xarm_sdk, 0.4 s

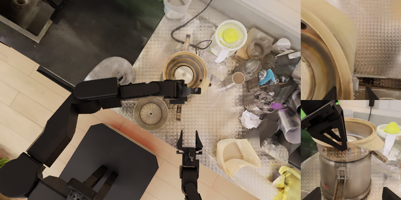R 432 -237 271, 87 48 -13, 48 -87 0, 59. L 572 -137 236, 24 -42 -88, -86 -50 0, 27. Camera 386 -72 1392, 7 4 -100, 52 -86 0
right.set_servo_cartesian([432.2, -237.2, 271.0, 178.9, -82.5, 30.1])
right.set_gripper_position(502)
left.set_servo_cartesian([572.1, -137.3, 236.2, -180.0, -28.7, -59.9])
left.set_gripper_position(233)

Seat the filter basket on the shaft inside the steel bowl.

right.set_servo_cartesian([432.2, -237.2, 271.0, 178.5, -82.6, 30.5])
right.set_gripper_position(507)
left.set_servo_cartesian([559.9, -116.2, 284.6, -180.2, -29.4, -59.7])
left.set_gripper_position(239)
